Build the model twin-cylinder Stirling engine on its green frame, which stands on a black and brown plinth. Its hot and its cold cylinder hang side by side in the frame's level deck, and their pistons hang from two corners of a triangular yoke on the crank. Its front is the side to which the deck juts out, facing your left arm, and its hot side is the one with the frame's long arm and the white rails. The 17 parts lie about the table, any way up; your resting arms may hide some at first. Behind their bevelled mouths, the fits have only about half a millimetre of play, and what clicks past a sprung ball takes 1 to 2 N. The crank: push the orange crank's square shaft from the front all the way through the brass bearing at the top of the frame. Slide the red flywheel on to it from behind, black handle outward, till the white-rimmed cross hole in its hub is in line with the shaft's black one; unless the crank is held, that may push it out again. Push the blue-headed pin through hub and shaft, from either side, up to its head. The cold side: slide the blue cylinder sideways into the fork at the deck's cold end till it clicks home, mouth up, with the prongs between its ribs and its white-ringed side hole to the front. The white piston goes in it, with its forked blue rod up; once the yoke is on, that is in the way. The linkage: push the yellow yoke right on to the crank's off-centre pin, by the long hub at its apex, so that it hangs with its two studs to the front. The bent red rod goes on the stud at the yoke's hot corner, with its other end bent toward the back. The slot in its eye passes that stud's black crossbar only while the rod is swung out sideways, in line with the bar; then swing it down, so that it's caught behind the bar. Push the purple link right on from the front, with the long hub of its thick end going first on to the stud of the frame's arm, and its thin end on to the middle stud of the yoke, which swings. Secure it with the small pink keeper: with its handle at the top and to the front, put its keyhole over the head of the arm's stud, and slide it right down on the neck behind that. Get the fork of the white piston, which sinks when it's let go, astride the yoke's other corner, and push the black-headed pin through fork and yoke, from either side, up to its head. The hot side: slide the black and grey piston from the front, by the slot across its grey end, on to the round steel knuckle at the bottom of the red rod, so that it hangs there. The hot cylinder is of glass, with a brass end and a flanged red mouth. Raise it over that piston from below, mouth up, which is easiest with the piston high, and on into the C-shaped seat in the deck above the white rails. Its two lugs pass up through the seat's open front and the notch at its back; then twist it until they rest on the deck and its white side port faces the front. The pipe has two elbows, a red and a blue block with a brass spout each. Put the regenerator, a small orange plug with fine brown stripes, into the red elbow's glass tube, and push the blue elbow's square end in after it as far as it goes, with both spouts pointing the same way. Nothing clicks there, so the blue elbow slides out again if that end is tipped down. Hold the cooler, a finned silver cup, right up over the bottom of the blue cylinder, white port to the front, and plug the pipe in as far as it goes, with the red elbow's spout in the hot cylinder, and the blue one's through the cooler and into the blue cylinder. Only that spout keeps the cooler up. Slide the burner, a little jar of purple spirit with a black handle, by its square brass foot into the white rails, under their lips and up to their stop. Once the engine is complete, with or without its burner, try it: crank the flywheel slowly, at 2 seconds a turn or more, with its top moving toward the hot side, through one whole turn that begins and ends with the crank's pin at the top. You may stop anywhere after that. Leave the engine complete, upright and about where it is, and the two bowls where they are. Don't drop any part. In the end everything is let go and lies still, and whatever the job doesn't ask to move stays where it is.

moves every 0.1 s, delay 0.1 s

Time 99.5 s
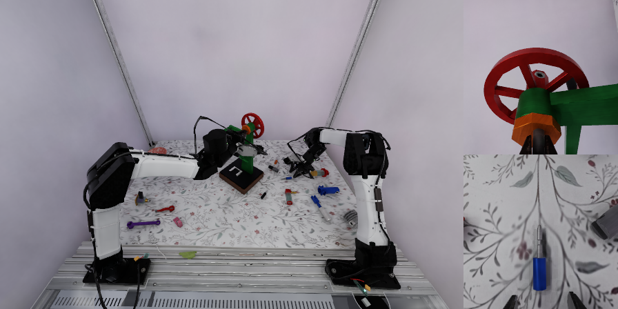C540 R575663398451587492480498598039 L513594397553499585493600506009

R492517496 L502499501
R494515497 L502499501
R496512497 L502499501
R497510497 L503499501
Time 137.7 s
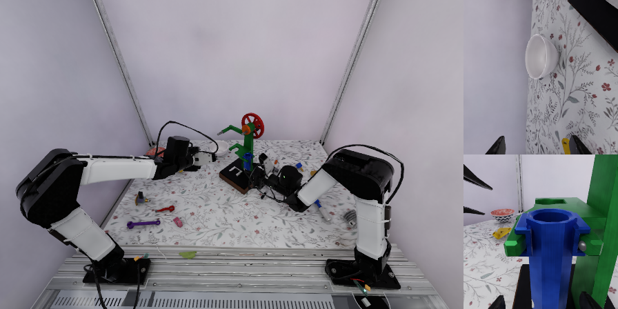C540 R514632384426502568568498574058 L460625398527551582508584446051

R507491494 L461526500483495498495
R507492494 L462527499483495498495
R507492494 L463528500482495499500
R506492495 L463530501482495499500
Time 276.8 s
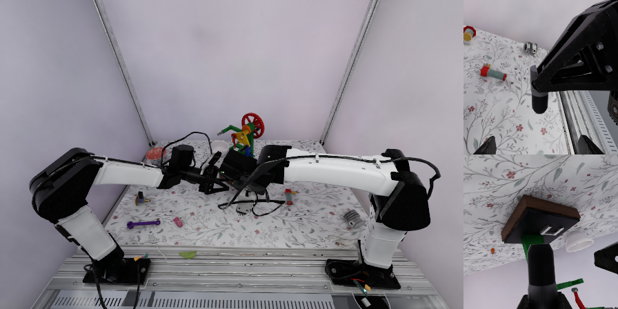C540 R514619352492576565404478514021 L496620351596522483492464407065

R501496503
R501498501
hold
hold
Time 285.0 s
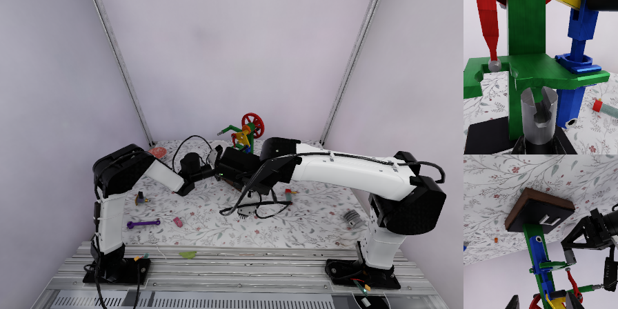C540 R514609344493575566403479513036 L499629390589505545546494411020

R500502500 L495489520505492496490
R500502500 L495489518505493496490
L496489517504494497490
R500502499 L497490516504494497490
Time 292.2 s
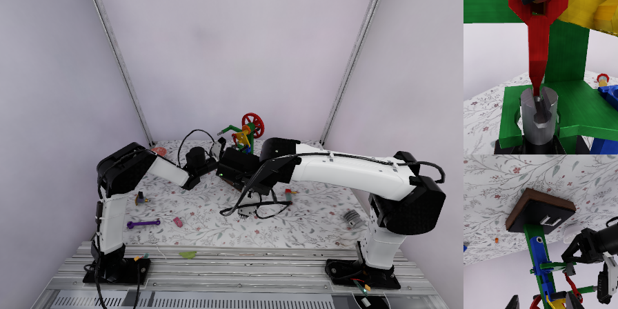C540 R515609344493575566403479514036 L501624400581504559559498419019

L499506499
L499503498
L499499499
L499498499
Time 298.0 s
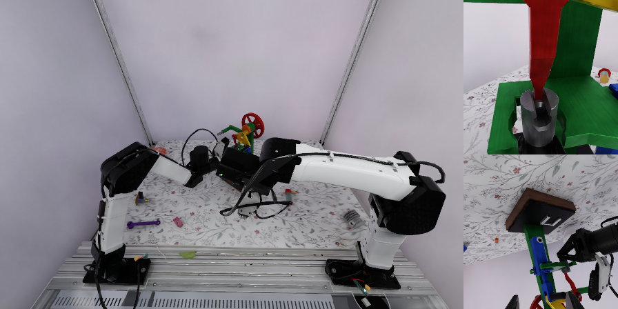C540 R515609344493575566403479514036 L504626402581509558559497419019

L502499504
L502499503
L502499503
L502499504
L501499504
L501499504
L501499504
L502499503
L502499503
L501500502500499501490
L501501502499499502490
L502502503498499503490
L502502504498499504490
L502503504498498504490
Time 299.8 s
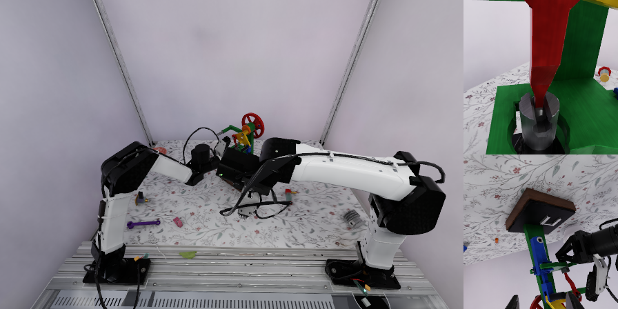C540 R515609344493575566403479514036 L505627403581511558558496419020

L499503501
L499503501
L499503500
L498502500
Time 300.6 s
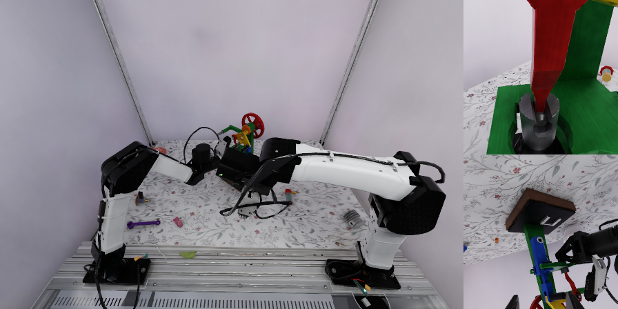C540 R515609344493575566403479514036 L505627403580512559559496420020

L497501499
L495500499499499502490
L494500498498499503490
L493501497498499503490
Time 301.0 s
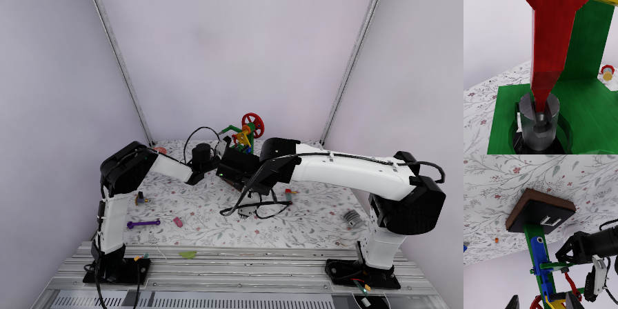C540 R515609344493575566403479514036 L504627403580514559560497420020

L492501495497500503490
L492501494498500503490
L494501494
L496500495
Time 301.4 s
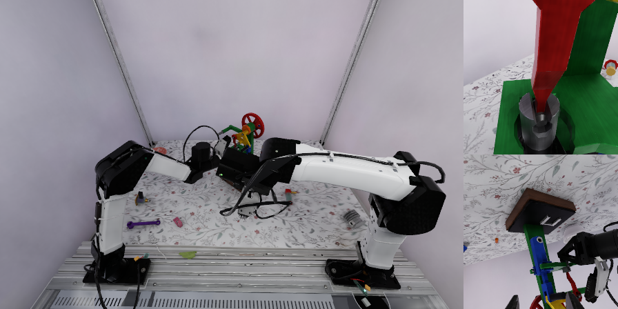C540 R515609344493575566403479514036 L503627403578518560562497421020

L497500496
L498499496
L498499496
L498499496
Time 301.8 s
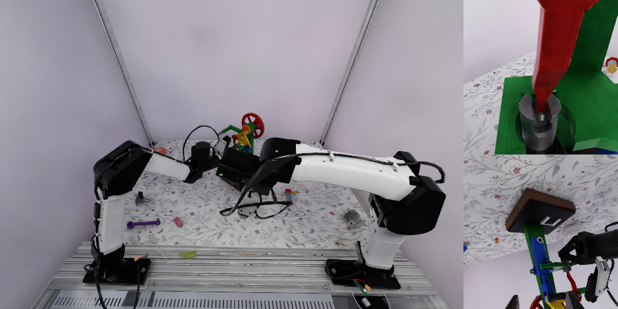C540 R515609344493575566403479514036 L502627402577520560562497422019

L499498496
L500497497
L501495498501502498490
L502495499
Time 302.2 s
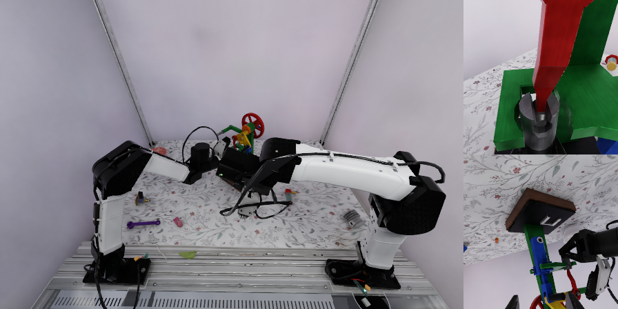C540 R515609344493575566403479514036 L502628402577521560562497422019

L502495499
L503495498
L502495499
L502496499
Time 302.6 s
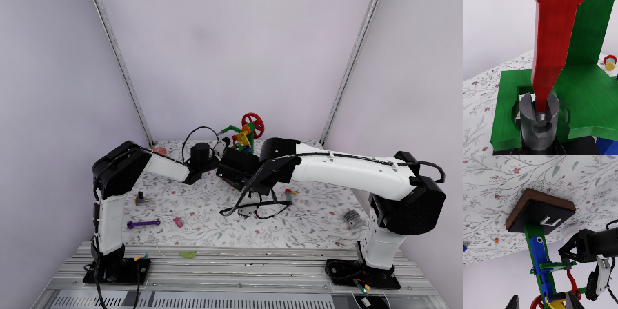C540 R515609344493575566403479514036 L502628401578520559561497421019

L501496500
L501496500
L500497501
L500498501
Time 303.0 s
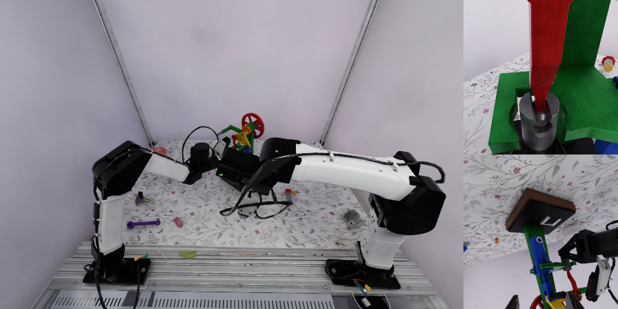C540 R515609344493575566403479514036 L502627401578519559560497420019

L500498501
R512505508499505500500 L500498500500500500529
R524511515497509500500 L500498501500500500528
R534515521496513501500 L500498501500500500526
R539513526495516503500 L500499500
R538508526496516505500 L500500500
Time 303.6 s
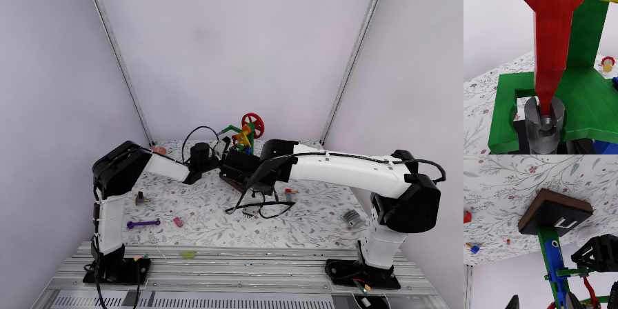C540 R521614348502577564404484522036 L502627401579519559560497420047

R535508524496516506500 L500501499
R535511523496516505505
R535512523496516505505
R535512523496516505500
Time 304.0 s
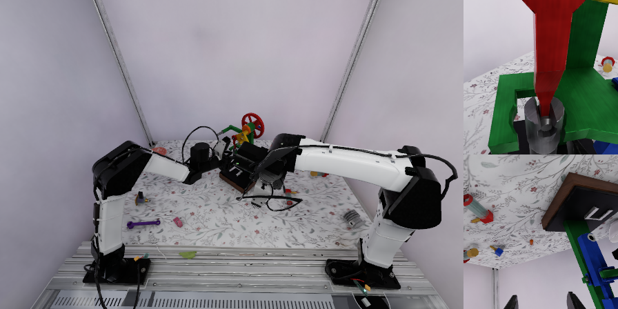C540 R533618355511580559409484538039 L502627401579519559560497420047

R536512524496516505500 L498501499
R536511524497516505500 L497501498
R535512523497515504500 L497501498
R535512523497515504500 L496502497
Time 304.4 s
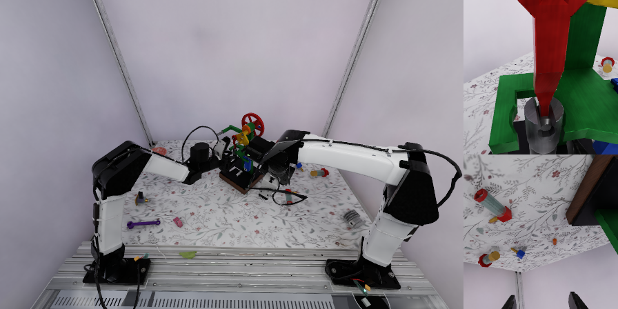C540 R545623363520582553417486553041 L502627401579519559560497420047

R535512523496515504500 L496502497
R535513523496515504500 L495502497
R535515523496515504505 L495502497
R535518523495515503505 L494501497
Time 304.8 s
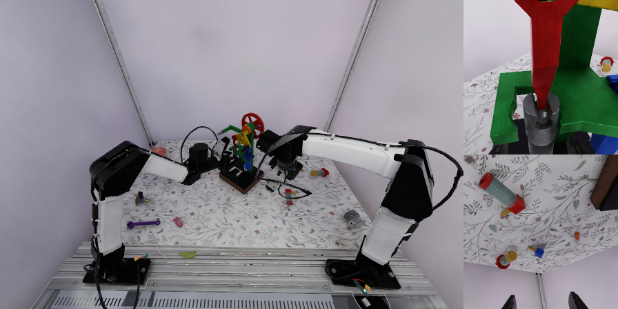C540 R556626370526585547426486566041 L501627400579519559560497420047

R534520523495515502500 L493501497
R534523524494515501500 L492502497
R534523524494515501500 L491501497
R534521525495515502500 L491502497
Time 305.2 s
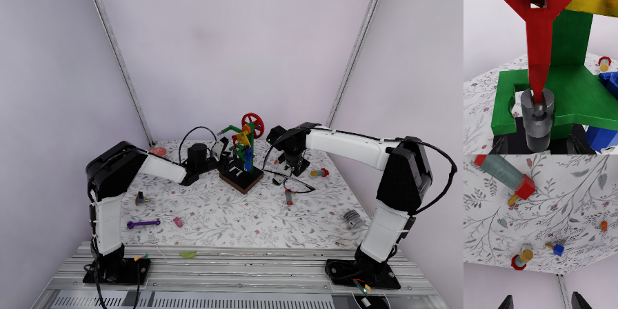C540 R568631376532587538438489578045 L500626398579519558560497420047

R534517526496516503500 L489501496
R532514528497516503500 L487501496
R531513529498515503500 L485501496
R532514528497515503505 L488501499
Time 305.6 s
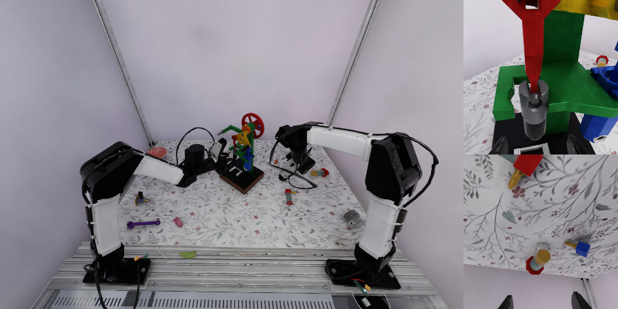C540 R579637383538589527451494587045 L498626396579519558560497420047

R534514526496515503505 L492502501
R532513525496515503500 L495504502
R523509517497511502500 L496506502
R519508512496509501500 L497505502
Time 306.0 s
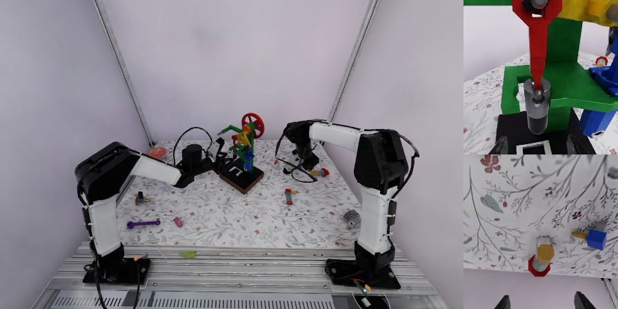C540 R589642391539590520465495594050 L496625395579518558560497420047

R516507508496508501500 L498504502
R517506510496508501500 L499503501
R518507508496508501500 L500503500
R516505506496507501500 L500503500
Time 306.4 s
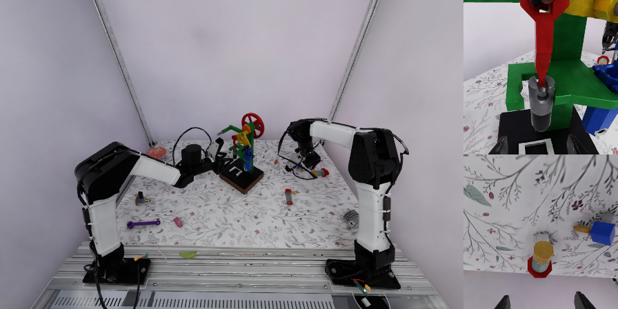C540 R593644395540590515472497596050 L496625396579518559560497420047

R512504504497506501500 L500503500
R510503503497505501500 L500503500
R510504503497505501500 L500503500
R510504503497505501500 L500503500
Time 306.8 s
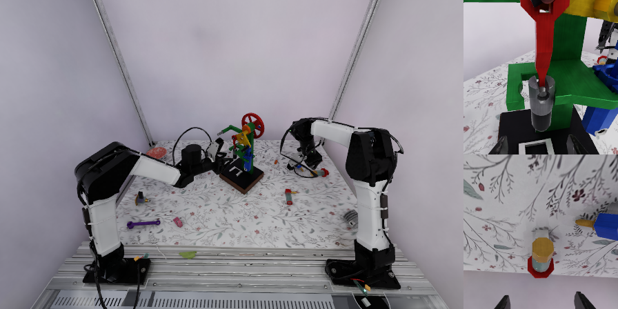C540 R596645397541590512476498597050 L496625396579518559560497420047

R510504503497505501500 L500503500
R508503501497504501500 L500503500
R506502500498503501500 L500502500
R504501499498502501500 L500502500
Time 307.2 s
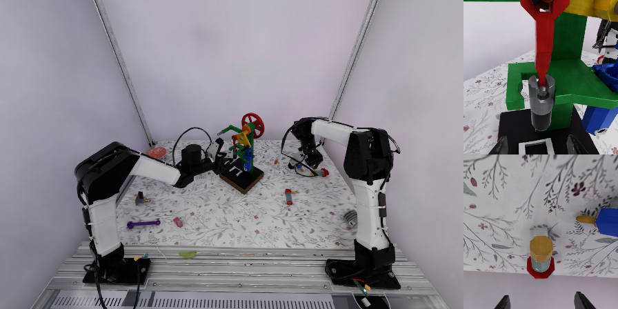C540 R598646398541591510479499598050 L496625395579519559560497420047

R503501499 L500502500
R503501499 L500502500
R503501499 L500502500
R503501500 L500502500
R502501500 L500502500
hold
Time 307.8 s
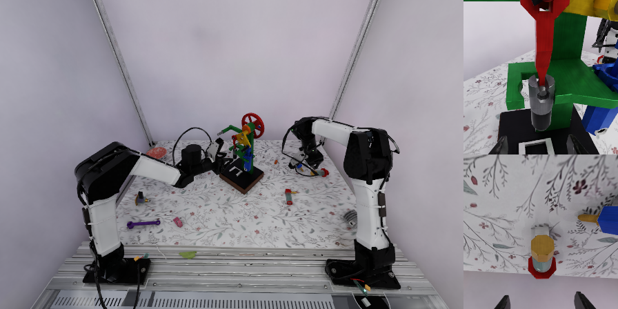C540 R599646398541591508480500598050 L496625395579519559560497420047

hold
hold
hold
hold
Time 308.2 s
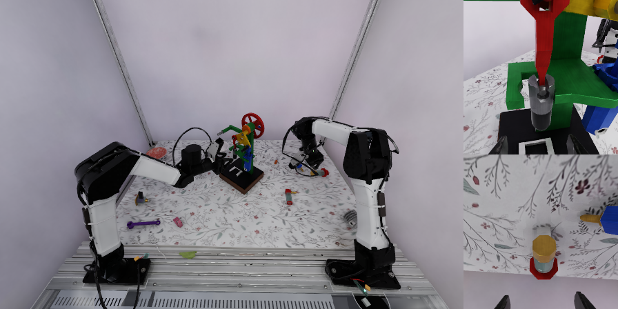C540 R599646398541591507481501598050 L496625395579519559560497420047

R505513502
R509523503
R512531503
R511529502
R508527504
R506523504
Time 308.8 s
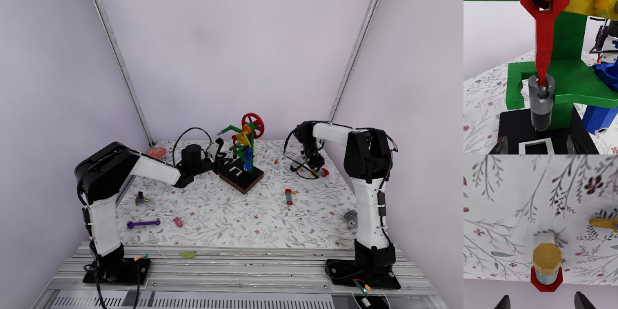C540 R602652398541591506483501599050 L496625395579519559560497420047

R506522503
R507522501
R505517501
R504515500
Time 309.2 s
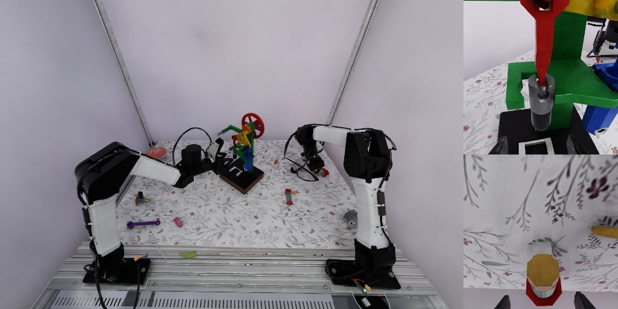C540 R604656399541591507483500599050 L496625395579519559560497420047

R504515500499497500500
R505516499498497500500
R506518498498498499500
R505517498
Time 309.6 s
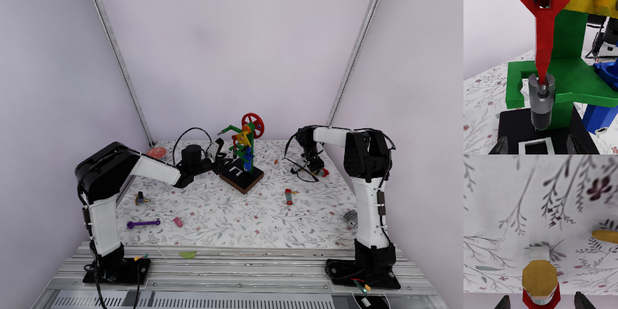C540 R605658400540591508483499598050 L496626395579519559560497420047

R503514497
R503511497
R503509497
R503509496
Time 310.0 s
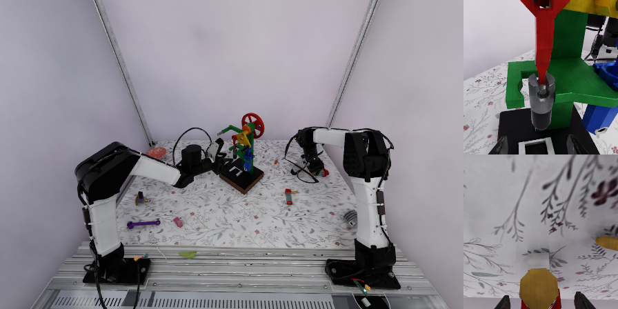C540 R605660400540591507483500599050 L496626395579519559560497420047

R503508496
R502508496
R502506497
R502503499
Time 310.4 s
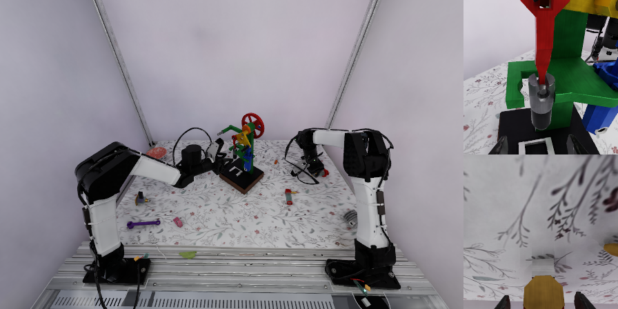C540 R605662399540591507482501598050 L496626395579519559560497420047

hold
hold
R501498500
hold
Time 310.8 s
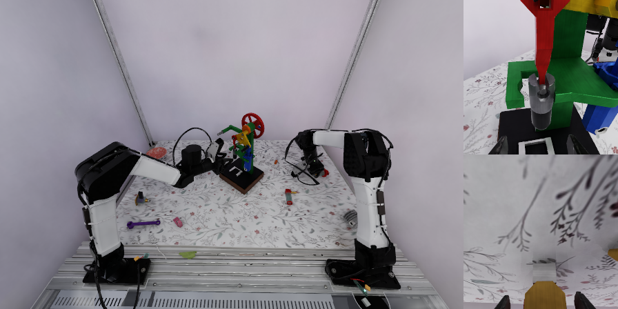C540 R606663399540591507481501598050 L496626395579519559560497420047

hold
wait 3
R500499500500500500460
R500499500500500500460
R500499500500500500464
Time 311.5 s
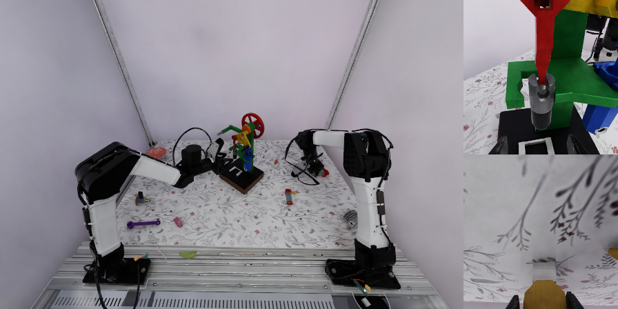C540 R606663399541591507481501598032 L496626395579519559560497420047

R500499499500500500472
R500499499500500500472
R500499499500500500472
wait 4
R500491500 L501490489492503499500
R500483500 L501481478485505498500
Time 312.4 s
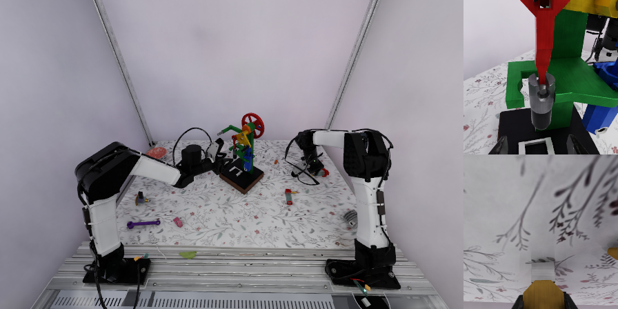C540 R606663399541591507481501598028 L496626395579519559560497420047

R492475498505497504490 L501470469478507496506
R483468495509494507490 L502455464476508493506
R473462495516490511490 L504451463475509492507
R465460498521487515490 L507456464473509493500
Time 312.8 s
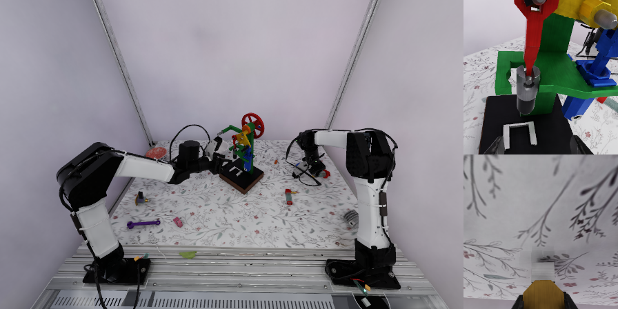C540 R606660395539592507480502598028 L494622389581529551557482420053

R458463503525486517490 L508462464472509494505
R454468506525485518490 L508466463470509494500
R452470507526485519490 L508466462470509494505
R451469508526484519490 L509464461471510493500
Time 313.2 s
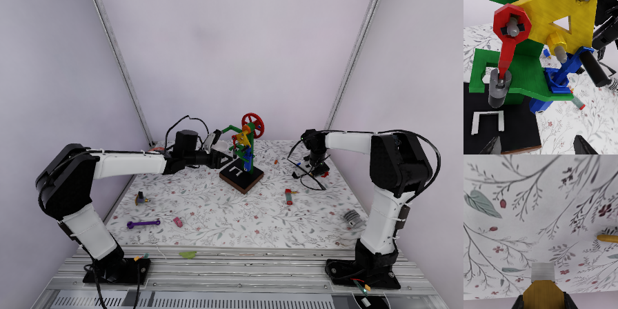C540 R598652389526593524470484594028 L495614382585537538551459424059

R450466508527484519490 L509462460471510493505
R449463508528484520490 L509461459472510493500
R448462508528484520490 L509460459472510493505
R447461506528484521490 L509459458472510492500
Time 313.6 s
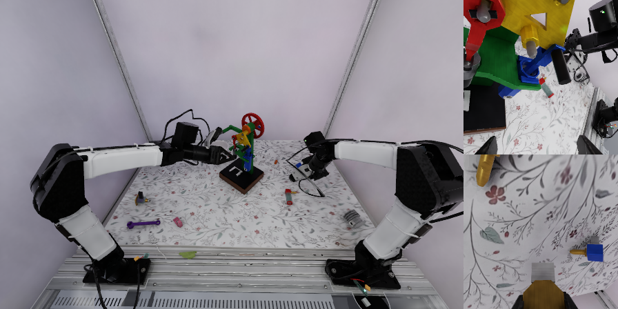C540 R588648384509590542463464585028 L497609375588541523545438436064

R446458505528484521490 L509459457472511492505
R444456504529484521490 L509458456472511492500
R444454503529484522490 L509456456472511492505
R443452502529484522490 L508456456472511492500
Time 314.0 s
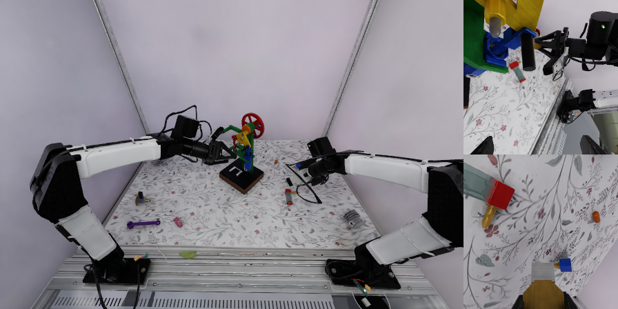C540 R577644379491582557459445572028 L499603367591540506538421452070

R455457508524489519490 L506463464479509494500
R455454506524489520490 L505464464479509494500
R453452504524489521490 L505463463478509494500
R459457503521490519490 L504465468483508494500
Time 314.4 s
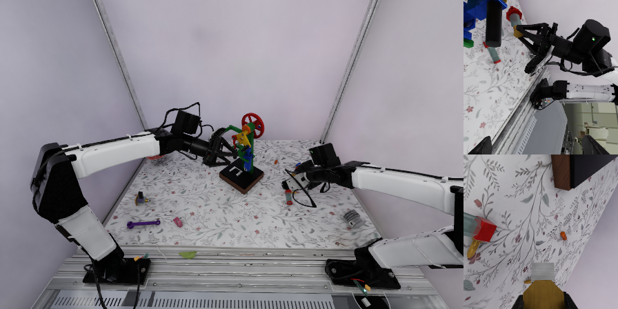C540 R567639376476571566459430559028 L501597360593536493533411469072

R454452499523489520490 L503468474489507495500
R453447499524488521490 L502473481494505496500
R458451500522490519490 L501475484497504496500
R455447496523489521490 L501476485499504496500
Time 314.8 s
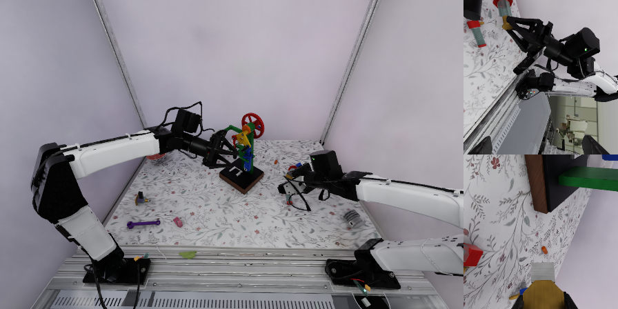C540 R559636371463560571461421547028 L501595357593534486530407479072

R454443495525489522490 L501477486500504496500
R459447496522490521490 L501478488501504496500
R457443493523490522490 L500482491501502497500
R457438493524490523490 L499491496
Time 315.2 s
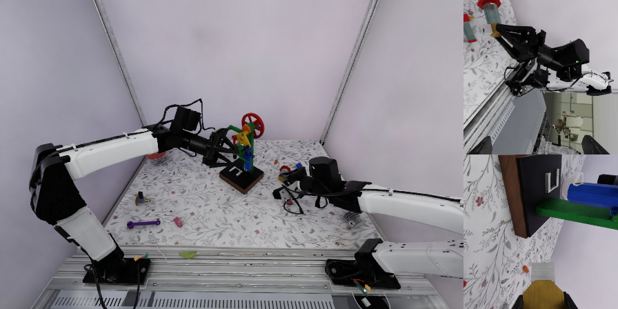C540 R549632367451548572465413534028 L502590354594531483527406479072

R462441492523491522490
R459438488524490523490 L501504501
R460434488525491524490 L501505502
R464436489523492523490 L501505502
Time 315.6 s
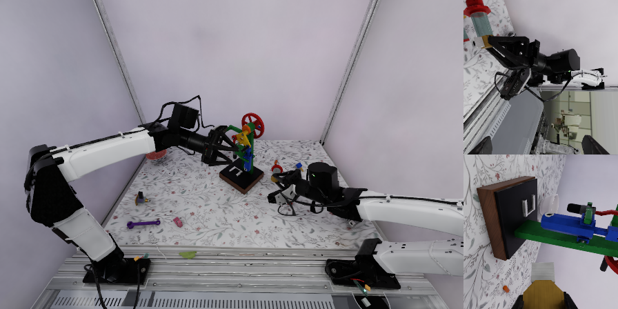C540 R540627363440535572471407521028 L502588353594530483526406478072

R462435486523491524490 L501505502
R463437485522491524490 L501505502
R466441485521492523490 L501505502
R464439481522490523490 L501504502
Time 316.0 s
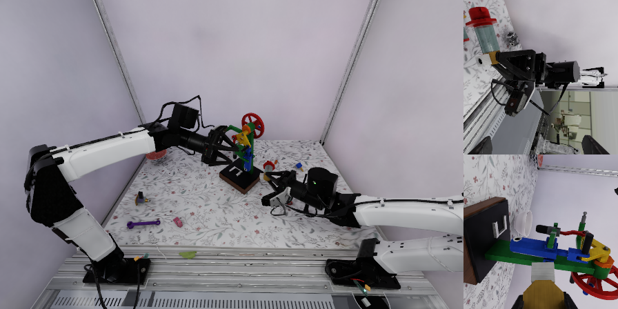C540 R530620358431519570480402507028 L502588353594530483526406478072

R467436481522491524490 L501505502
R469436480522491524490 L501504502
R478442484519494521490 L501504502
R482442487517495520490 L501504502
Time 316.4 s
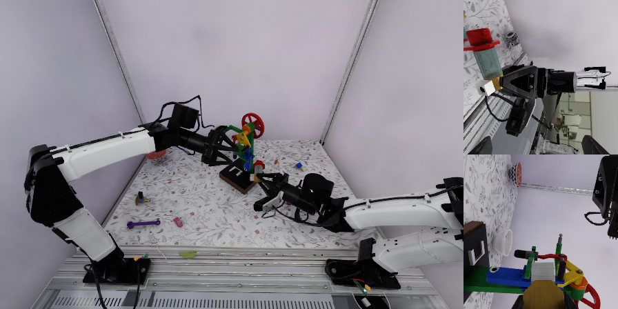C540 R520615353423505564489401495028 L502588353594530483526406478072

R485444488516496520490 L501504502
R484446487515495519490 L501504502
R484448487514495518490 L500503502
R487447489514495518490 L500502501
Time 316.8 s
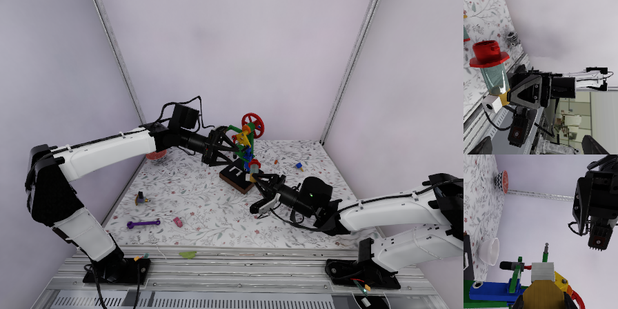C540 R516612350421498562494401489028 L502588353594530483526406479072

R488446490514496519490
R488446491513496518490
R488446490513496518490
R488444490513496518490
